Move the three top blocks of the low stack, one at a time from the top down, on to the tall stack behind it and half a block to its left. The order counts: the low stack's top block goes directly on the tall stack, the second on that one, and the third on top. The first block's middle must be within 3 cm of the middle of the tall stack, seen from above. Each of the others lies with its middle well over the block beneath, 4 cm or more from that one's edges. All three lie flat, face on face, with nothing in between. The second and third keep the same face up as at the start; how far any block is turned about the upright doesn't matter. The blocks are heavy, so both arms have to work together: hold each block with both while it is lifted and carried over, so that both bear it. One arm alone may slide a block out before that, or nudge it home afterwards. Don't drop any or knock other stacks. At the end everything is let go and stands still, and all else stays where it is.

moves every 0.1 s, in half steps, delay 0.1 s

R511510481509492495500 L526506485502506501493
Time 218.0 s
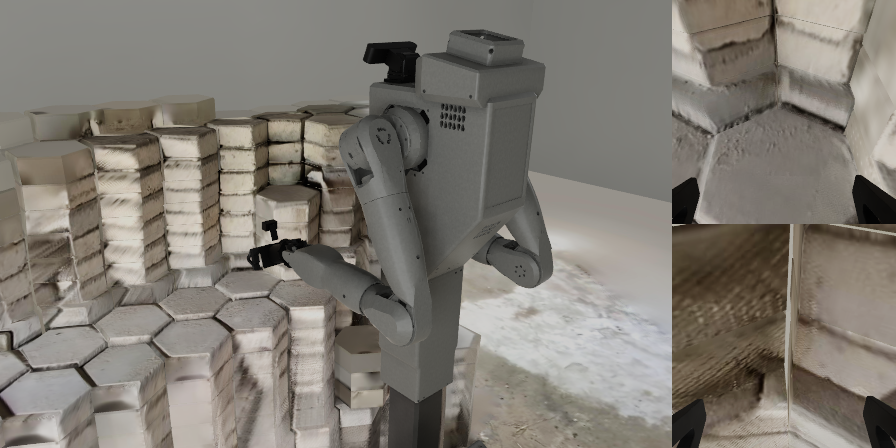C520 R538685759440537571577500564089e635673633 L442684682440535572577502563089e547674563

R523528460520484488500 L553512471504512501493
R525536461515486489500 L549516470503510500500
R530542458513486488500 L553520468501510498493
R527536455519484487500 L560512469506514500493
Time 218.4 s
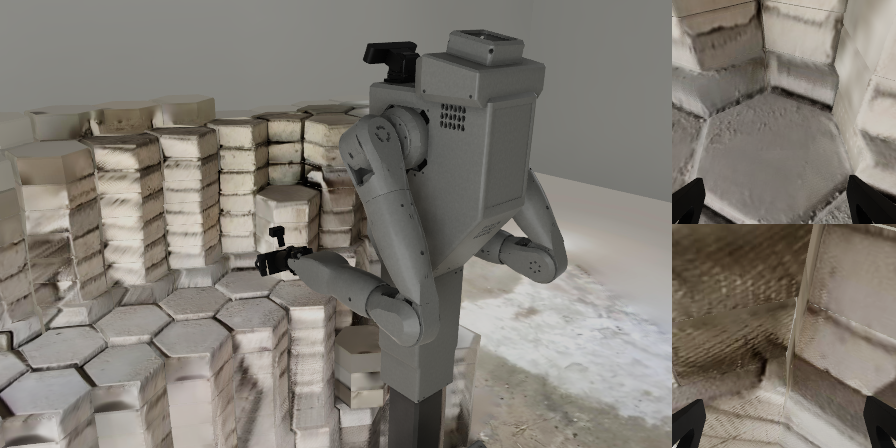C520 R541686754437531571571489569089e646668632 L449687677444534576581502559081e551669554

R522532461515486489500 L549506476504512501500
R529538459513486488500 L551518467501510498493
R529536456520482485500 L560518466503512500493
R522532461515486489500 L547510475503510500495
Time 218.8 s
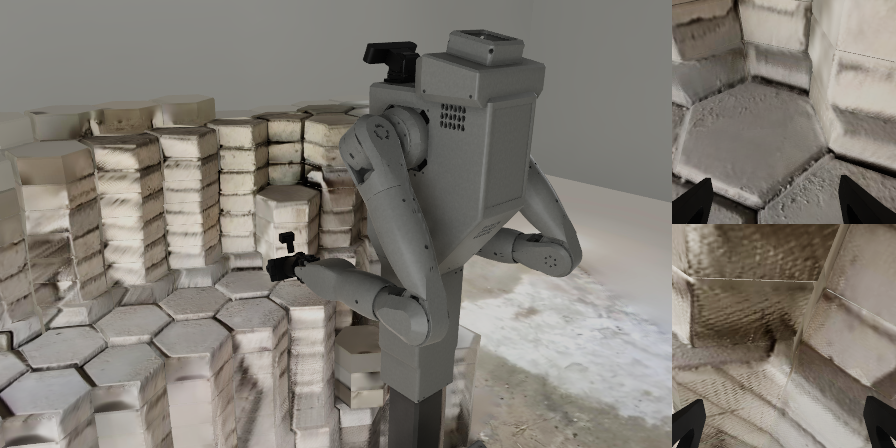C520 R544689747431526568563474573089e655663631 L458689673450531581586501552071e554663545

R531540460513488488500 L553516468501512498493
R530536455520484488500 L558512468506514500493
R522532461515486489500 L546508473504510501500
R531540460514486486500 L553516468501510498493
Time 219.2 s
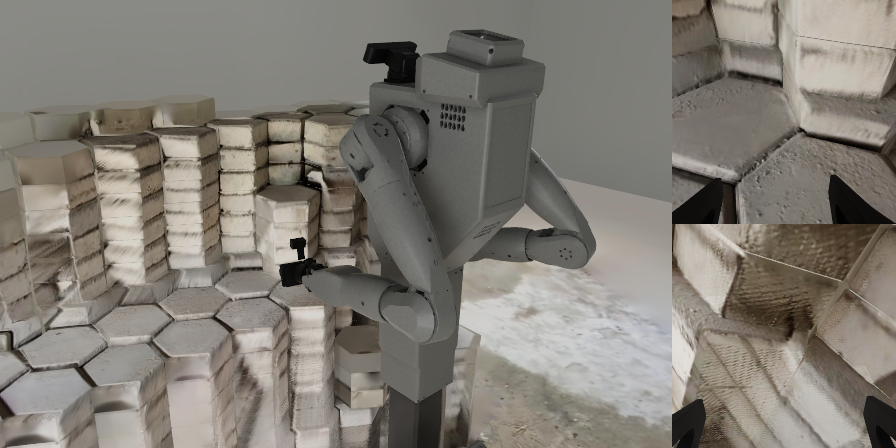C520 R548694739426521564553460575089e664657631 L467691667458528586590501544062e557656536

R529536456520484485500 L558514468504512498493
R522530461515486489500 L547510475503510500495
R529538459513488488500 L550516469501510498492
R532536456520484488500 L558516468506514500492
